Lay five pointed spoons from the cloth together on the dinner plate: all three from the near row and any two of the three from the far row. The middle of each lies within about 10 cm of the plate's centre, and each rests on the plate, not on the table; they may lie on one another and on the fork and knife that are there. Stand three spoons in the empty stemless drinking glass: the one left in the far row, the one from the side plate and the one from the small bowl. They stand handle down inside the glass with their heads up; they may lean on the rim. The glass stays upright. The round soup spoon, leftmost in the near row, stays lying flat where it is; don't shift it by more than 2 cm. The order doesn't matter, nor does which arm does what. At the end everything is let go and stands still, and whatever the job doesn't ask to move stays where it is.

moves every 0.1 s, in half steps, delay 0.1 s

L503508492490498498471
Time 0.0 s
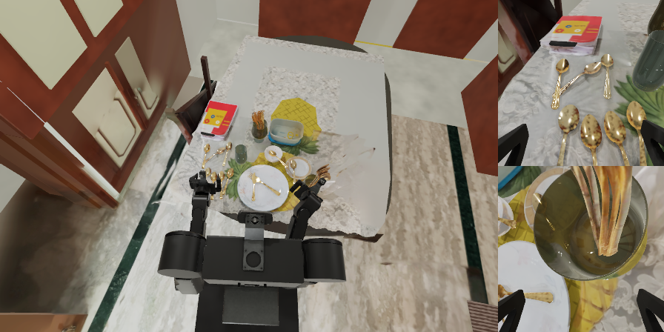C561 R567785374505580560576536446099e548786281 L452786397506536593600499494099e436784277

L508516482479498494470
L516512478472498495460
L520506480468498496465
L521504487466498500472
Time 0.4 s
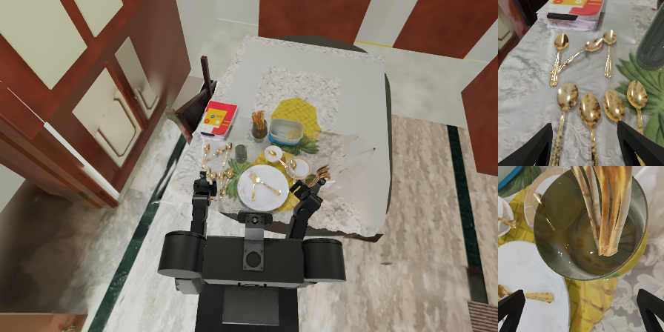C561 R567785374505580560576536446099e548786281 L453792393505554584600497497047e437784278

L520500499467500505491
L523502502473500502500
L518508503479500503500
L516510500487502500500
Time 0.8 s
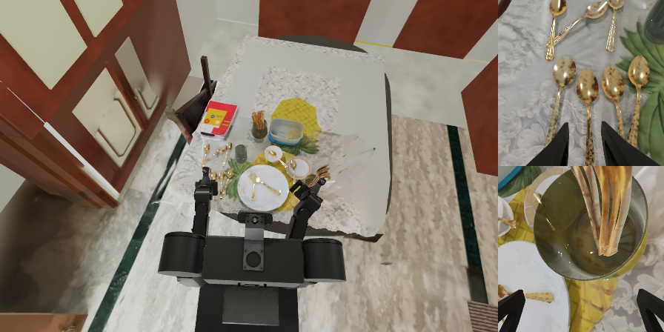C561 R567785374505580560576536446099e548786281 L455794390501573568600499499028e439785284

L511510506
L508514506
L508518506
L509518508
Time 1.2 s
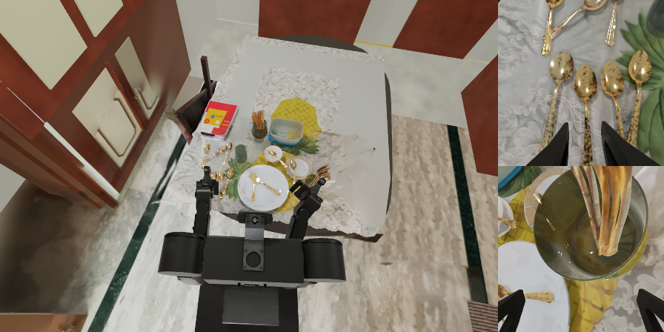C561 R567785374505580560576536446099e548786281 L455795391501574567600499499028e439785286

L509518508
L509516508
L511508506
L510502505
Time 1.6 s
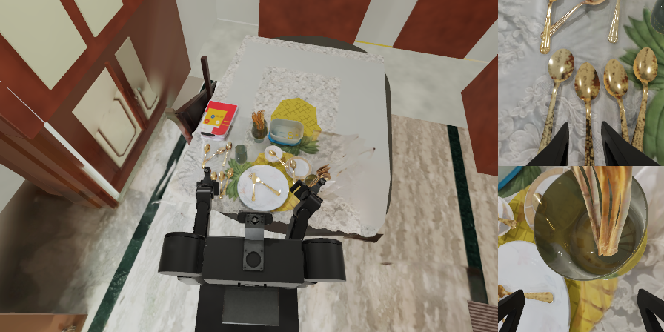C561 R567785374505580560576536446099e548786281 L455799392501575567600499499028e439785286

L511500504
L510500505
L511500504
L511500504
L507498502
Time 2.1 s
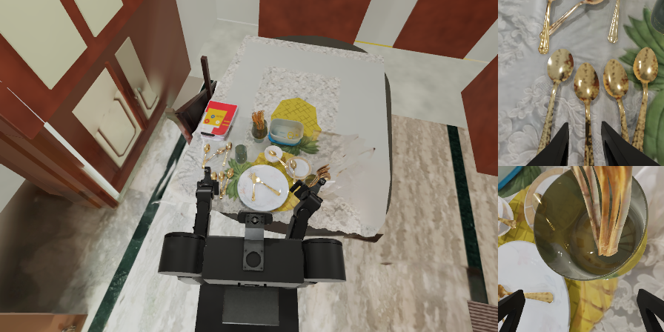C561 R567785374505580560576536446099e548786281 L455799392501574567600499499028e439785286

L504500502
hold
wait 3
L502518506
L502536511
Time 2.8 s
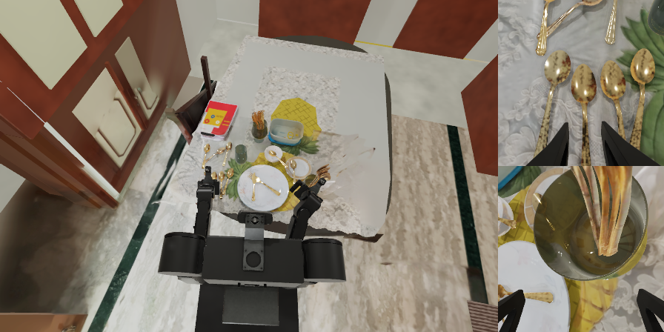C561 R567785374505580560576536446099e548786281 L456799393502574568600499498028e440785287

L500548513
L499548511
L502538511
L502532509
